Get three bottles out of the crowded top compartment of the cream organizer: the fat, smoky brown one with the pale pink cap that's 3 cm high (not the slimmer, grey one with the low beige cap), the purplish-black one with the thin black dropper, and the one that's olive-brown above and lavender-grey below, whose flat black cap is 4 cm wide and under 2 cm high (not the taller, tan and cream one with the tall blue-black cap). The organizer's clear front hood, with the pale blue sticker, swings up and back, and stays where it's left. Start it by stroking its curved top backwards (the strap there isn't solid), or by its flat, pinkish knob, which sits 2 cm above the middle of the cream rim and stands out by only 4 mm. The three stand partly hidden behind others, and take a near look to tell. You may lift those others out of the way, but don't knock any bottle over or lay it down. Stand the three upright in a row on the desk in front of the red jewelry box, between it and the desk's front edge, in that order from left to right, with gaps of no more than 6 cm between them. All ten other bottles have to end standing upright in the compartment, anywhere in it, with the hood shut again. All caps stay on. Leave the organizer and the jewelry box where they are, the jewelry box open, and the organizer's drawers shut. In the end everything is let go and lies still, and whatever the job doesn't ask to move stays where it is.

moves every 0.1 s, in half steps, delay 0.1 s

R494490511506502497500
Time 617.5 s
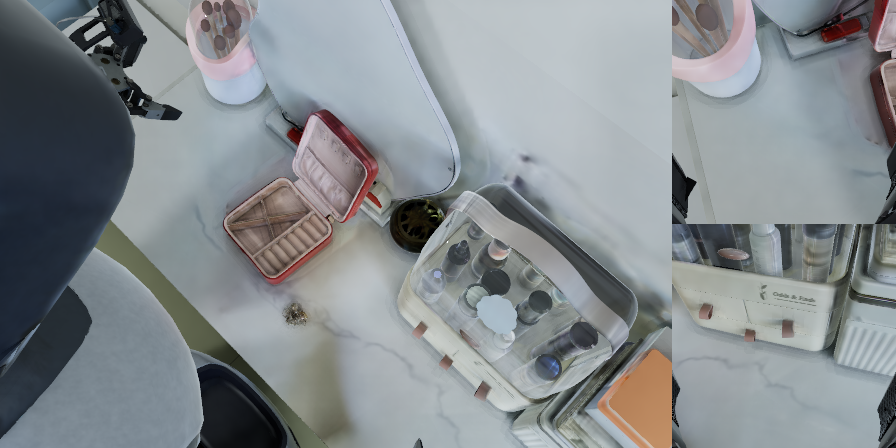C569 R540698246546522586588501452122e440665165 L435699381572557540549499413121e357686288

R489480523510506493500
R480464540518510487500
R473454549526514486500
R470448555527516485500
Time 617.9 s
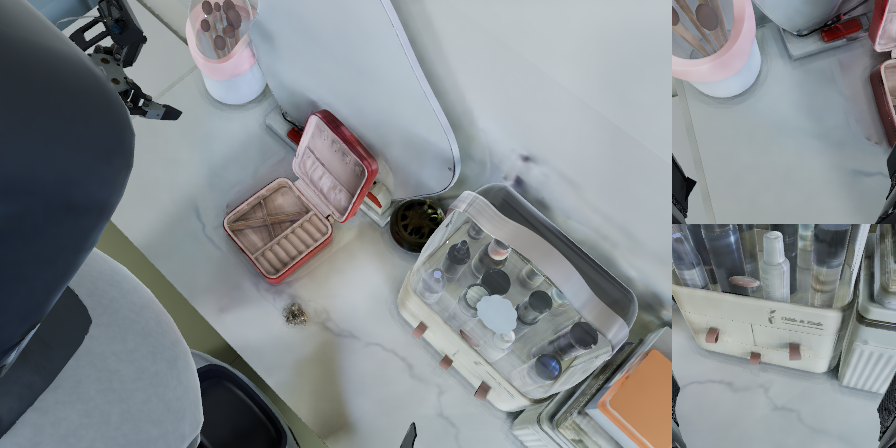C569 R537692253553508585585499447122e434666171 L435699381572557540549499413121e357686288

R469446559528516483500
R471448556526514483500
R474452551524512485500e487502518
R479464538518510487500e503502497
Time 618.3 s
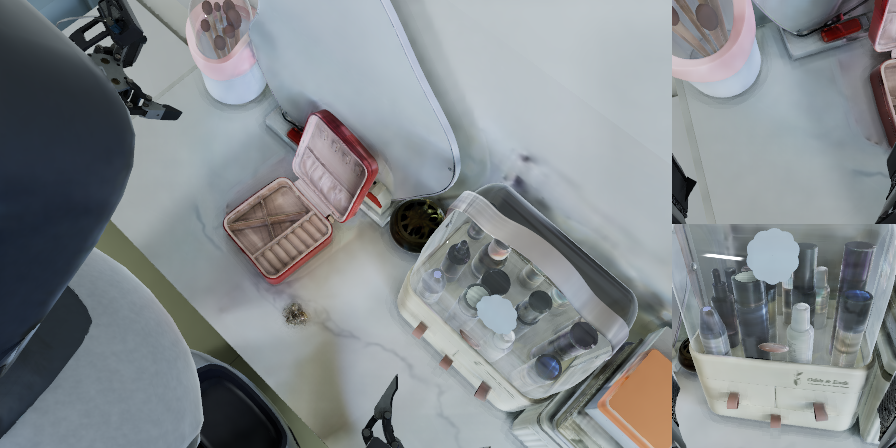C569 R531681263562485577578498437122e427666180 L435699381572557540549499413121e357686288

R479478532511504492500
R489492517506502497500
R497498506
hold
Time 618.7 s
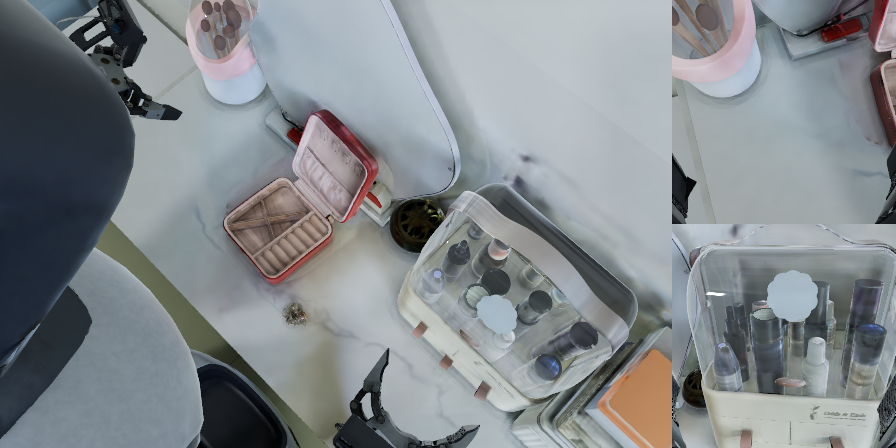C569 R529679267562479575577499436122e427667180 L435699381572557540549499413121e357686288

Re504500493
Re506500492
hold
hold
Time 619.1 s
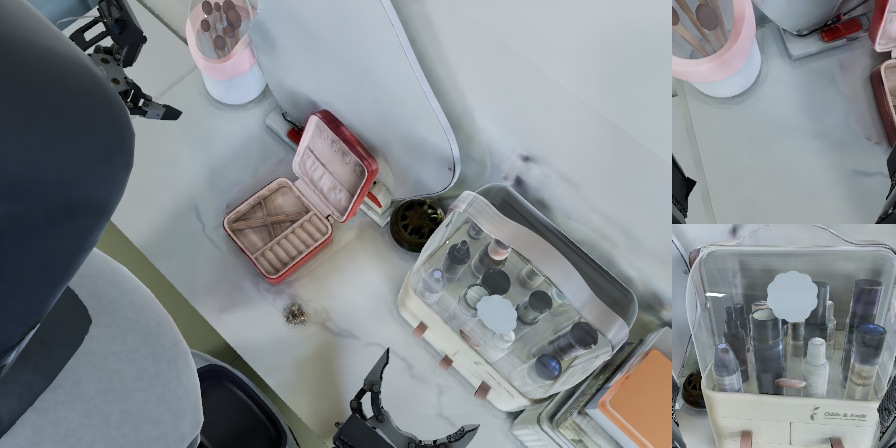C569 R529679267563479575577499436122e427667180 L435699381572557540549499413121e357686288

hold
R518492518500500500460
R537486537500502500460
R558470561500504500466
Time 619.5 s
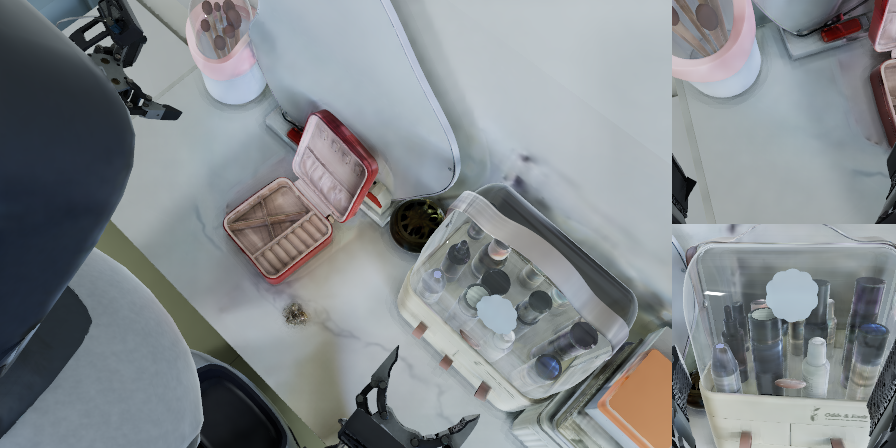C569 R532678271563480575576499435090e431672182 L435699381572557540549499413121e357686288

R570462577500506500485e566586544
R570450577503504497495e576586548
R562452574
R553460557
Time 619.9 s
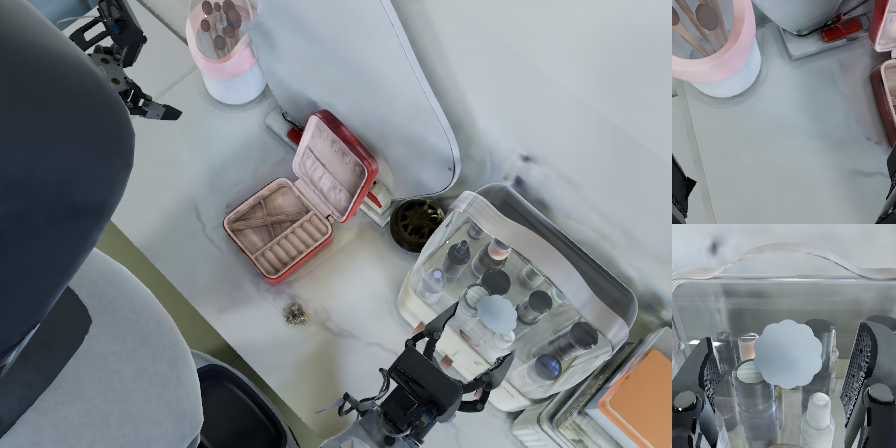C569 R546672285565482574575499434076e441685191 L435699381572557540549499413121e357686288

R545466545
R532482530
R524490521
R520496517
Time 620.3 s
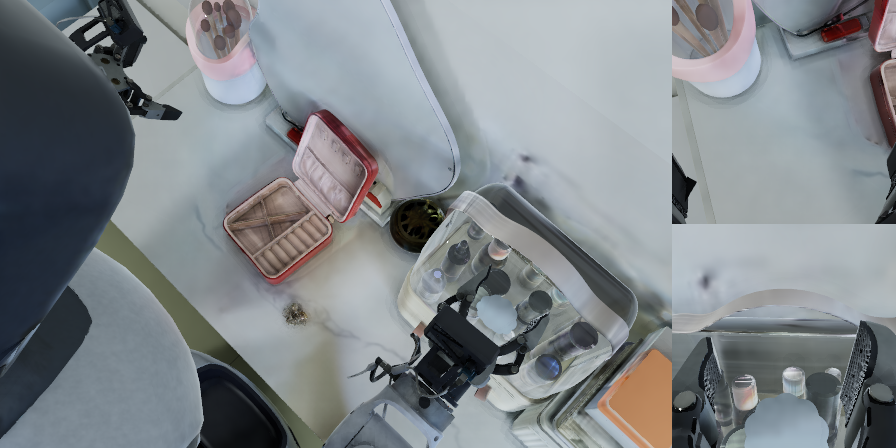C569 R552667292565480573575499434076e450693199 L435699381572557540549499413121e357686288

R521500518
R523504520e531514511
R524506521e532514513
R524508521
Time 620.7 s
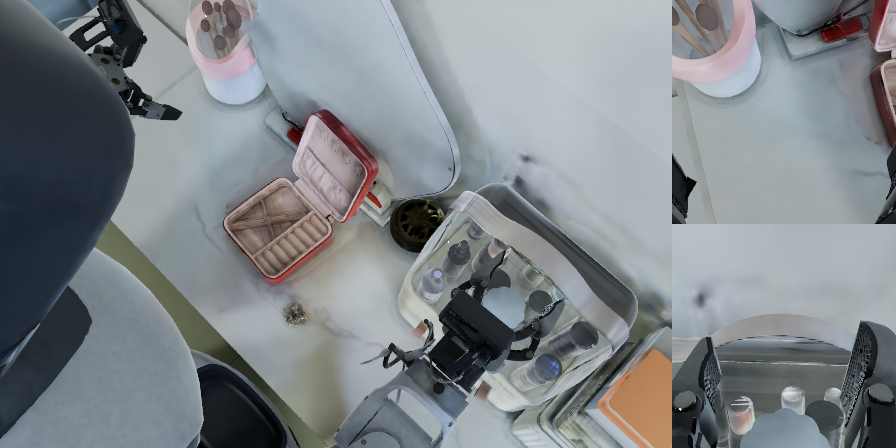C569 R556665296565478573575499434076e455695203 L435699381572557540549499413121e357686288

R524510521
R521508518
R518508516
R511494509
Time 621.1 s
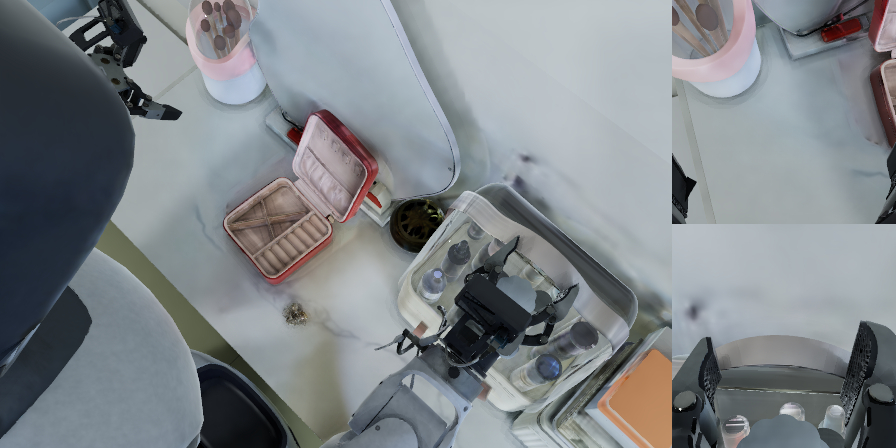C569 R560664300565479573575499434076e459697206 L435699381572557540549499413121e357686288

R506478503
R492480489
R477484477
R455508455503502497500
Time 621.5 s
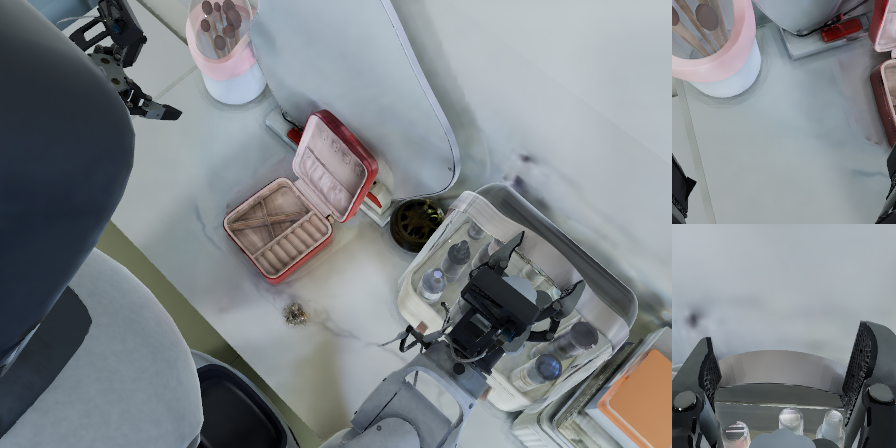C569 R558661298565481573575499434076e457696204 L435699381572557540549499413121e357686288

R437518436504502496500
R427552429
R425570428
R431586433494500506500
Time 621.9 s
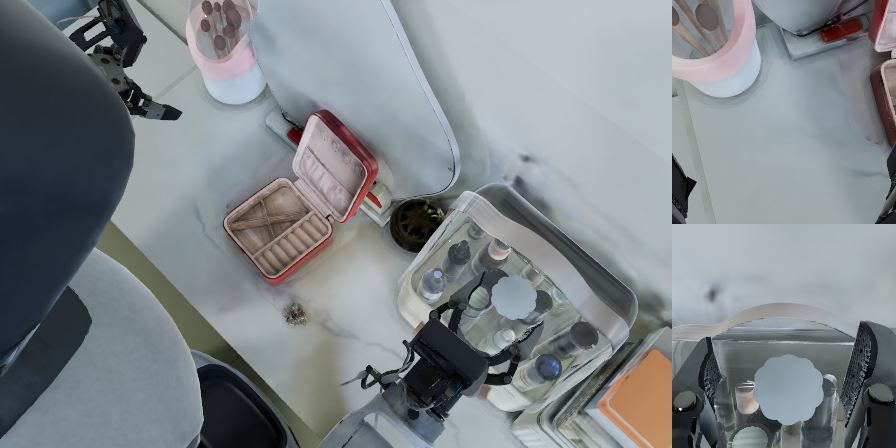C569 R545668285565476572574499433076e444687192 L435699381572557540549499413121e357686288

R438592438493500507500
R452576452494500506500
R465560464494500506500
R483530483
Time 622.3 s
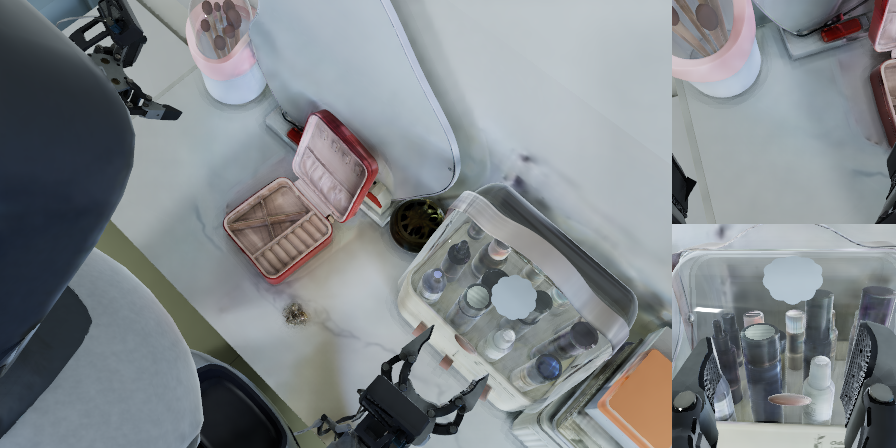C569 R534682275565480573574499433076e435676182 L435699381572557540549499413121e357686288

R496512493
hold
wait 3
R503526500
R507554501497500503500
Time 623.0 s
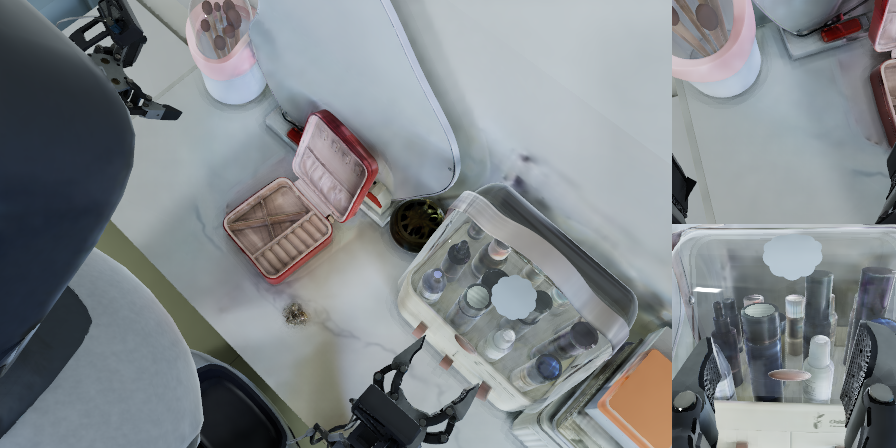C569 R534685274566480573574499433076e434676182 L435699381572557540549499413121e357686288

R513592501493502507500
R514610500491502506500
R516608501491502506500
R516592504494502506500
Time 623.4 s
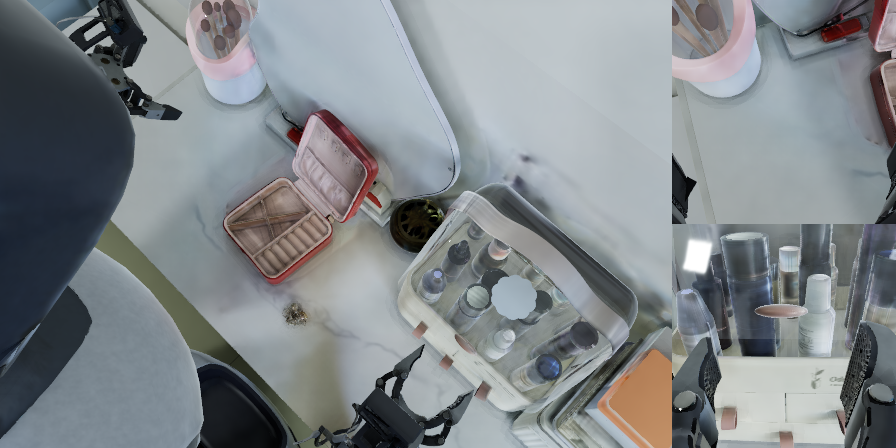C569 R536705274567487573573499432076e438680184 L435699381572557540549499413121e357686288

R527558519
R537534531
R539508534
R535496533
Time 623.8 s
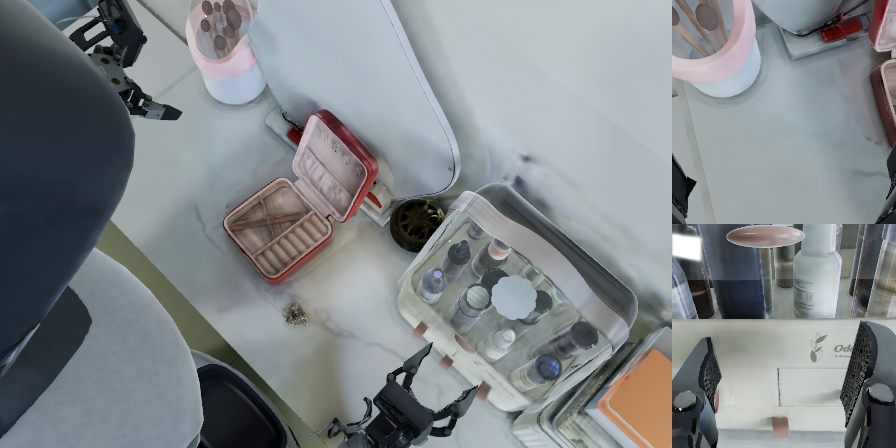C569 R542713279568489573573500432076e443686188 L435699381572557540549499413121e357686288

R523466520
R510442510
R501420501503500497500
R497406500507500493500
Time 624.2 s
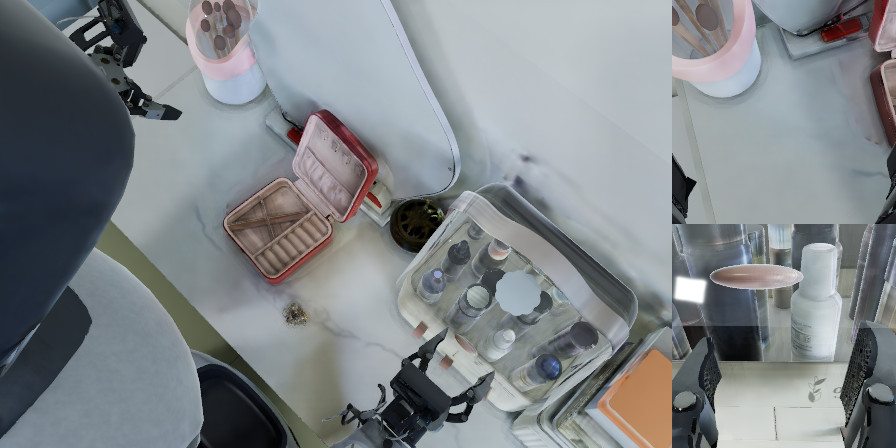C569 R545703281568489573573499432076e444687190 L435699381572557540549499413121e357686288

R503404506509500492500
R510406513507498493500
R517416520507498493500
R521424524507500493500
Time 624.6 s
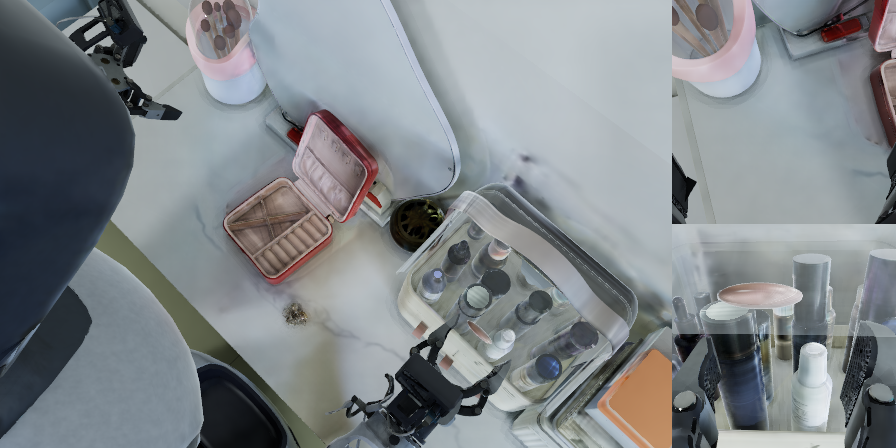C569 R547686283567483572573499432076e444687190 L435699381572557540549499413121e357686288

R523440523506500494500
R523448523506500494500
R521458521506500494500
R521460521506500494500
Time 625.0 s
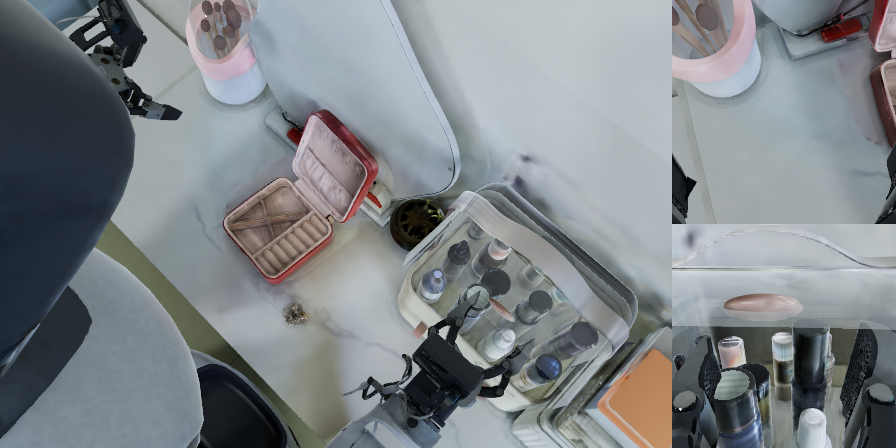C569 R551677287566479572573499432076e447690193 L435699381572557540549499413121e357686288

R500480500
R477496480501498499500
R458512457
R446522446497496503500
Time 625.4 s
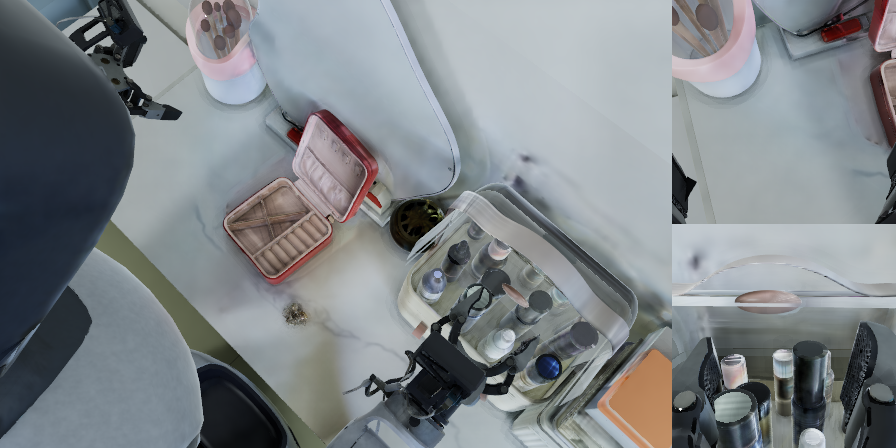C569 R548675284565476572574499432076e444687191 L435699381572557540549499413121e357686288

R439534436496496504500
R435538429494496506500
R445538439494498506500
R458530452496498504500
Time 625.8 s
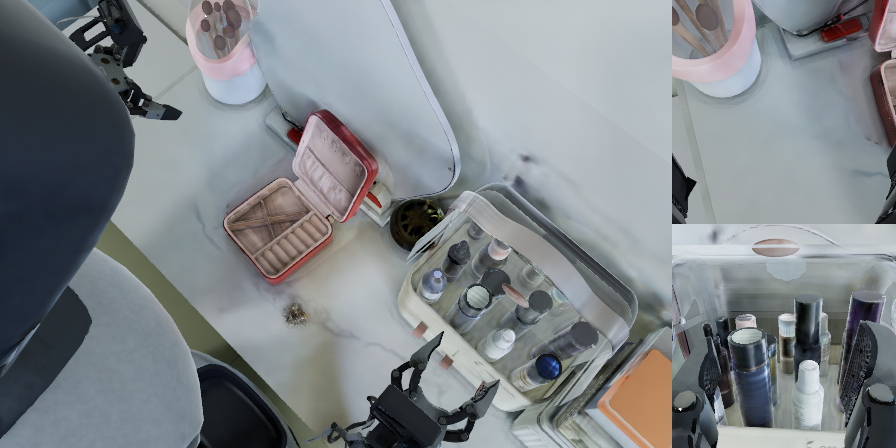C569 R536681271564479574575499434076e436676181 L435699381572557540549499413121e357686288

R479518476
R494508491
hold
hold
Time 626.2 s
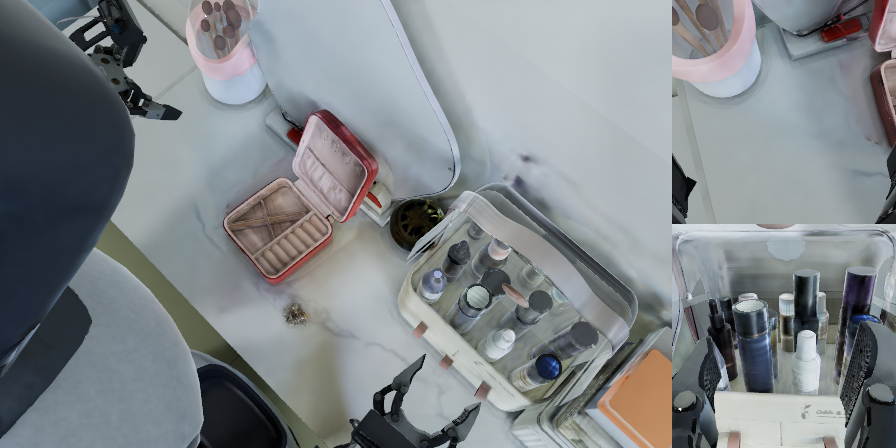C569 R533683268564480574575499434076e433672178 L435699381572557540549499413121e357686288

R501516513496498501469
R504534524493498504469
R505556540490496510481
R508570551487496513500
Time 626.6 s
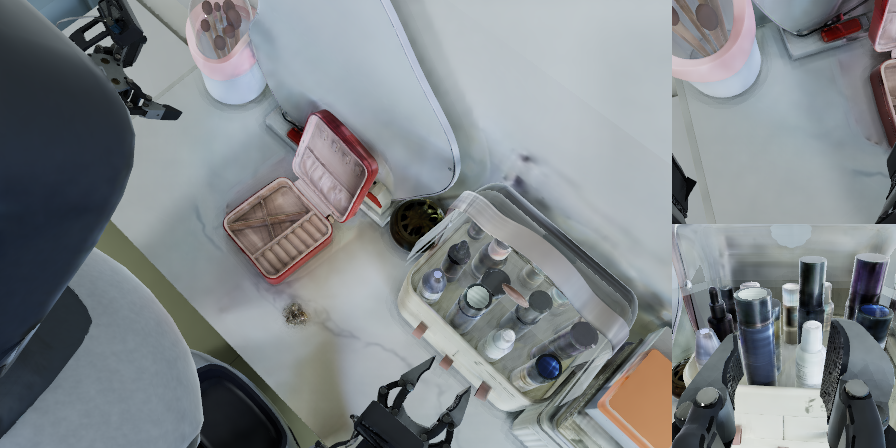C569 R534689272564486576577499436046e435675180 L435699381572557540549499413121e357686288

R510572552486496511500
R510568552487494510500
R507552541491496508500
R506538531494498506500
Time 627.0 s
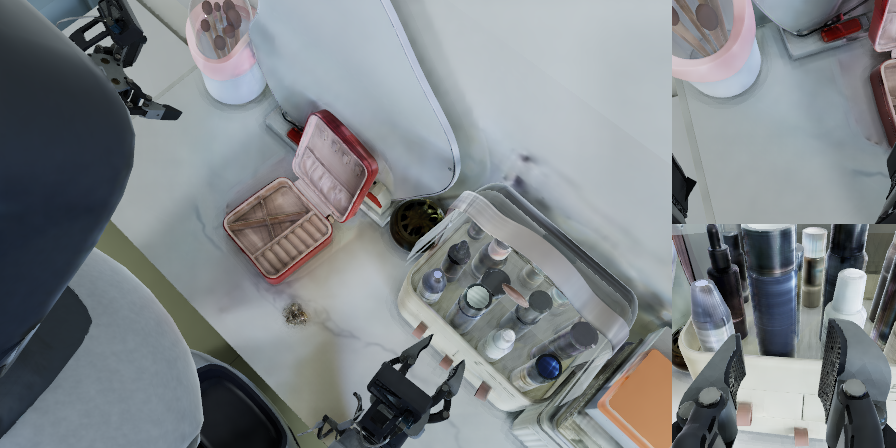C569 R536703282562498579579499438046e439681184 L435699381572557540549499413121e357686288

R503520517
R501506507
hold
hold
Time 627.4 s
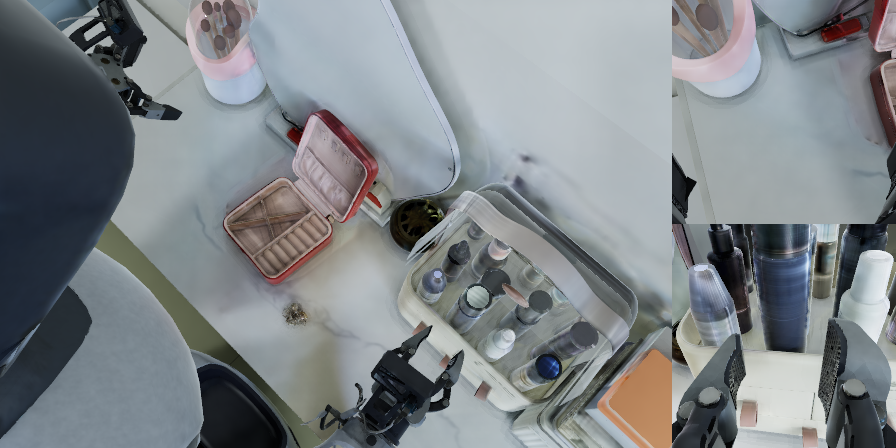C569 R536705284561500579579499439046e442684187 L435699381572557540549499413121e357686288

R514502517
R528502534500498500500
R535498544
R534498545500496500500
R527496538
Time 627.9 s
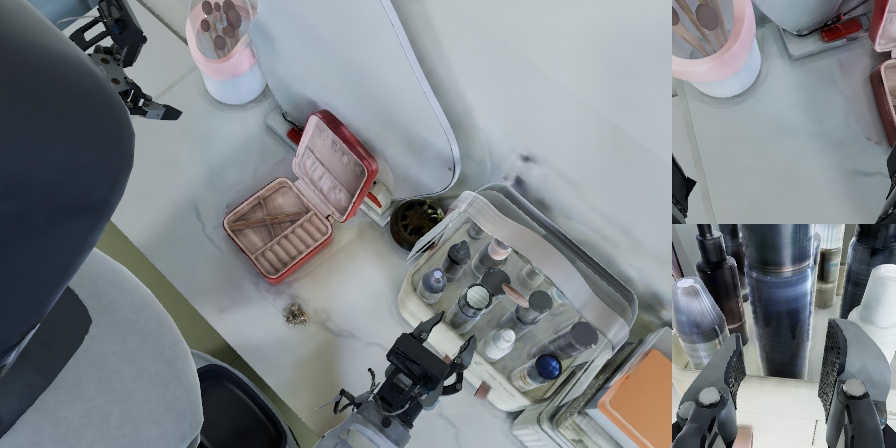C569 R542706291561501580580499439046e446688191 L435699381572557540549499413121e357686288

R522496531
R511498517
R504498507
hold
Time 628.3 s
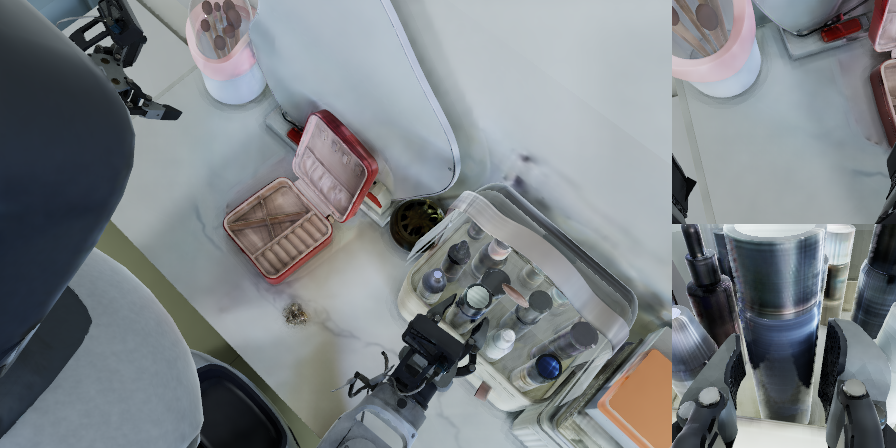C569 R545705295560500580580499440046e449691194 L435699381572557540549499413121e357686288

hold
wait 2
R500502500500500500482
R500502500500500500482
R500500500500500500489
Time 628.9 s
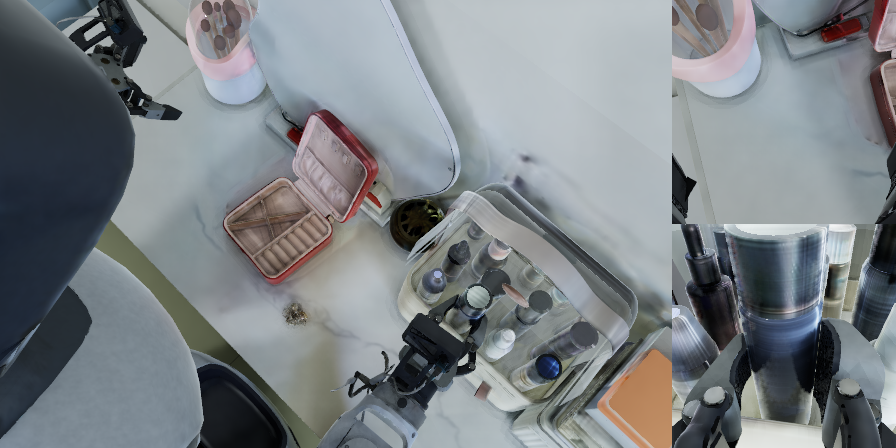C569 R545705295560500580580499440039e449691194 L435699381572557540549499413121e357686288

R500500500500500500489
R500500500500500500490
R500480500
R500460500
R499440501
R496434501
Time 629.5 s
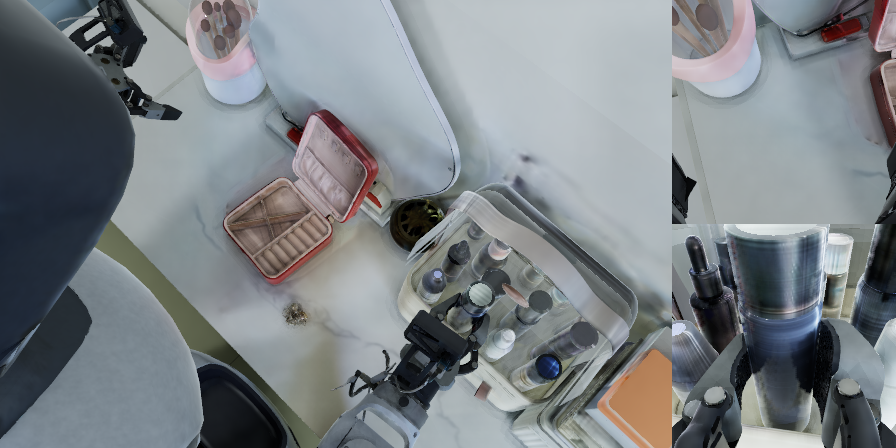C569 R545700295560501580580499440039e448691194 L435699381572557540549499413121e357686288

R489448491
R483466480
R465486456
R452492438
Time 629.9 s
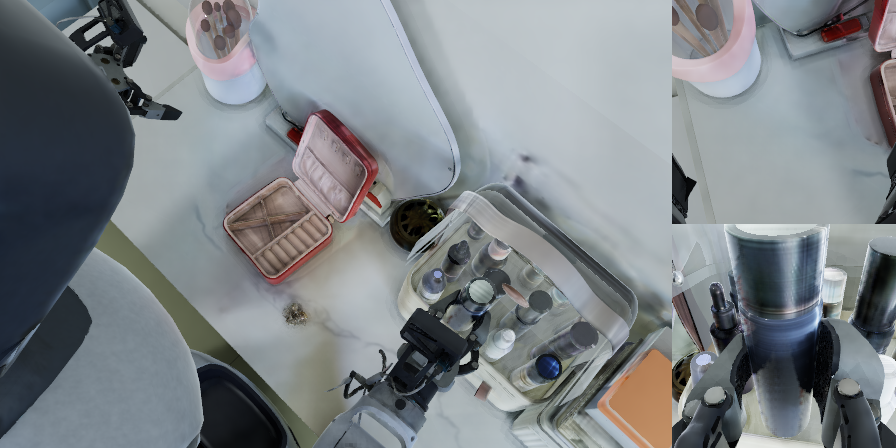C569 R541692291560500580580499440039e444687190 L435699381572557540549499413121e357686288

R461504432
R476508436500502500490
R496524434499506499490
R512538429499508499490
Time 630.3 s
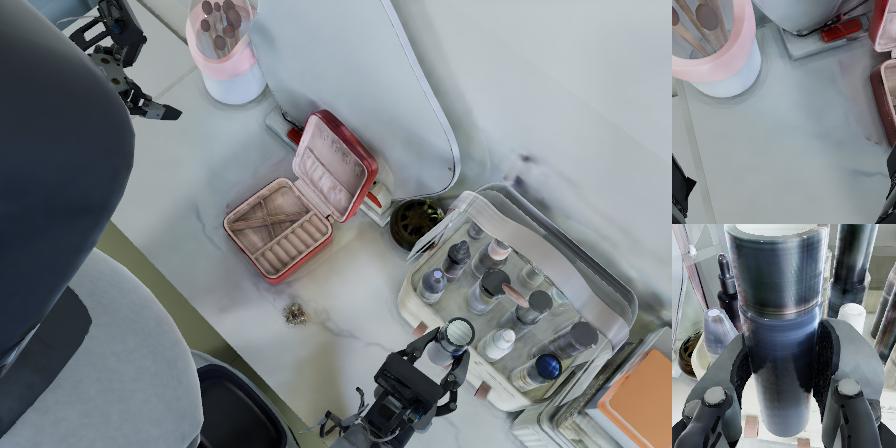C569 R536694278561499579579499439039e438679182 L435699381572557540549499413121e357686288

R523574432499508501490
R530596436499508501490
R533608451497506500490
R533608465499506499490
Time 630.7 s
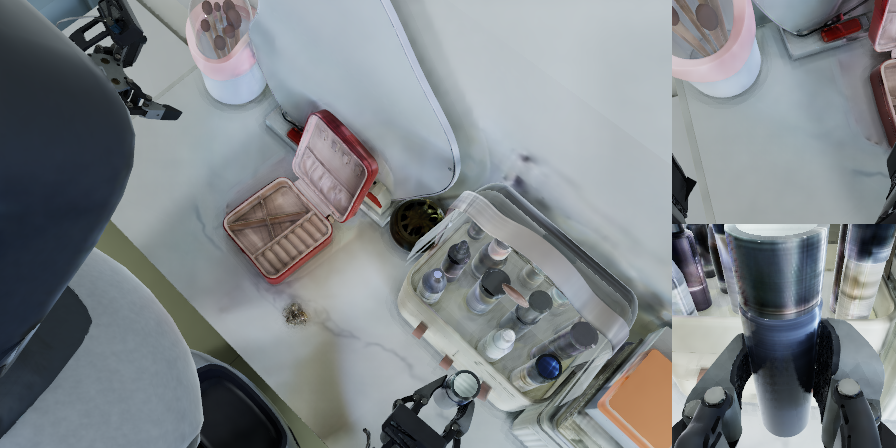C569 R540709267565500576576500435039e439678180 L435699381572557540549499413121e357686288

R523600480
R514594492
R508570497
R504550501
